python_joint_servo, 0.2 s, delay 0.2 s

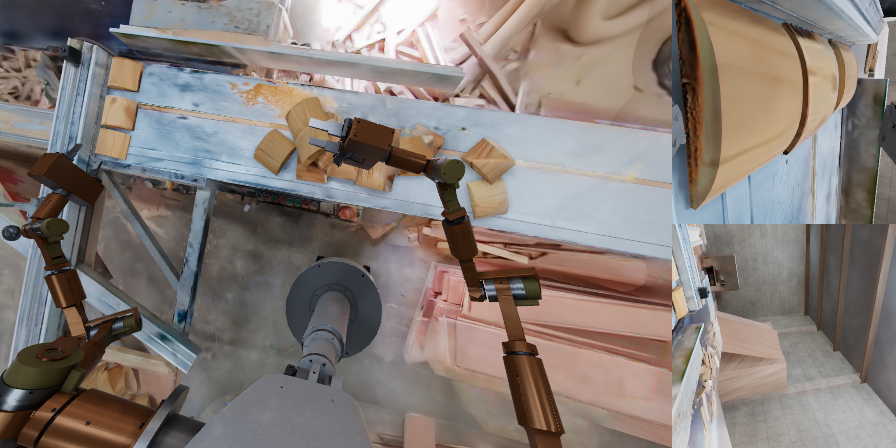R joints 152 -88 -109 -62 -62 -51 19, 650 96 272, 4 98 20, 4 -20 98, 84. L joints 93 72 -129 -93 -38 40 -74, 525 888 71, 85 22 -47, 48 0 87, 67. Base. Head 12 46. Camera 468 -29 762, 0 8 -100, 20 -98 -8
right.servo_j([2.654, -1.540, -1.896, -1.089, -1.087, -0.887, 0.326])
right.gripper.move(0.084)
left.servo_j([1.619, 1.254, -2.246, -1.622, -0.662, 0.694, -1.299])
left.gripper.move(0.067)
base.move(0.000, 0.000, 0.000)
head.move(0.211, 0.804)

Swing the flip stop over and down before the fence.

right.gripper.move(0.083)
left.servo_j([1.638, 1.242, -2.261, -1.674, -0.662, 0.734, -1.334])
left.gripper.move(0.084)
base.move(0.000, 0.000, 0.001)
head.move(0.209, 0.803)
